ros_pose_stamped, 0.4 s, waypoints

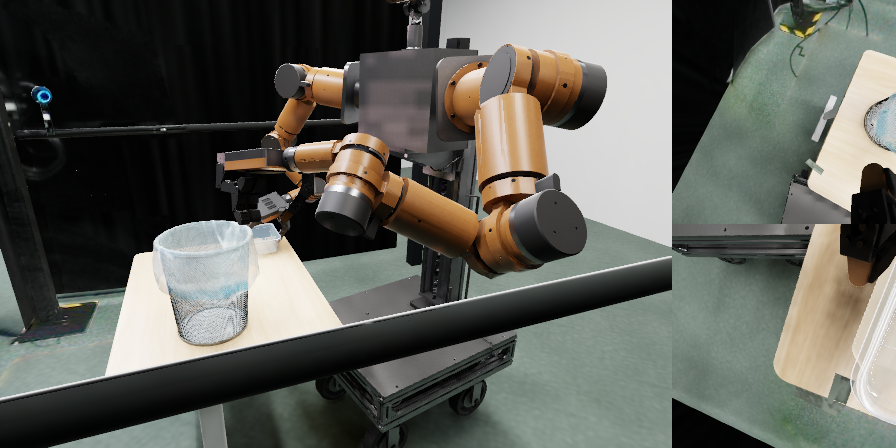R 351 -459 35, -12 2 -99, -80 60 11, 70, tips -86 -65 156, -132 -152 133, -101 -167 140, -38 -90 39, -19 -109 34. L 591 209 376, -5 4 -100, 83 -55 -6, 58, tips -95 73 150, -108 131 153, -85 151 150, -38 90 38, -18 109 35. Base. Camera 888 983 659, -48 -81 -34, -86 51 0
right_pose: {position: {x: 0.3508, y: -0.4587, z: 0.0350}, orientation: {x: 0.447, y: -0.892, z: -0.036, w: 0.047}}
right_gripper: {position: 0.0705}
right_thumb: {thumb_x: -0.0864, thumb_y: -0.0645, thumb_z: 0.1557}
right_index: {index_x: -0.1321, index_y: -0.1517, index_z: 0.1332}
right_middle: {middle_x: -0.1015, middle_y: -0.1668, middle_z: 0.1399}
right_ring: {ring_x: -0.0378, ring_y: -0.0897, ring_z: 0.0394}
right_little: {little_x: -0.0191, little_y: -0.1091, little_z: 0.0344}
left_pose: {position: {x: 0.5912, y: 0.2089, z: 0.3755}, orientation: {x: -0.880, y: -0.473, z: 0.011, w: 0.027}}
left_gripper: {position: 0.0581}
left_thumb: {thumb_x: -0.0947, thumb_y: 0.0727, thumb_z: 0.1501}
left_index: {index_x: -0.1081, index_y: 0.1314, index_z: 0.1527}
left_middle: {middle_x: -0.0852, middle_y: 0.1509, middle_z: 0.1499}
left_ring: {ring_x: -0.0378, ring_y: 0.0898, ring_z: 0.0381}
left_little: {little_x: -0.0184, little_y: 0.1091, little_z: 0.0345}
base: {forward: 0.0000, left: 0.0000, turn_left: 0.000}

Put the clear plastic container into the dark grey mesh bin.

right_pose: {position: {x: 0.3833, y: -0.4161, z: 0.1662}, orientation: {x: 0.562, y: -0.825, z: -0.002, w: 0.064}}
right_gripper: {position: 0.0677}
right_thumb: {thumb_x: -0.0862, thumb_y: -0.0648, thumb_z: 0.1555}
right_middle: {middle_x: -0.1013, middle_y: -0.1666, middle_z: 0.1399}
right_ring: {ring_x: -0.0379, ring_y: -0.0897, ring_z: 0.0393}
right_little: {little_x: -0.0193, little_y: -0.1093, little_z: 0.0341}
left_pose: {position: {x: 0.5912, y: 0.2088, z: 0.3754}, orientation: {x: -0.880, y: -0.473, z: 0.011, w: 0.027}}
left_gripper: {position: 0.0574}
left_thumb: {thumb_x: -0.0942, thumb_y: 0.0735, thumb_z: 0.1493}
left_index: {index_x: -0.1076, index_y: 0.1308, index_z: 0.1527}
left_middle: {middle_x: -0.0854, middle_y: 0.1512, middle_z: 0.1499}
left_ring: {ring_x: -0.0378, ring_y: 0.0898, ring_z: 0.0380}
left_little: {little_x: -0.0183, little_y: 0.1091, little_z: 0.0347}
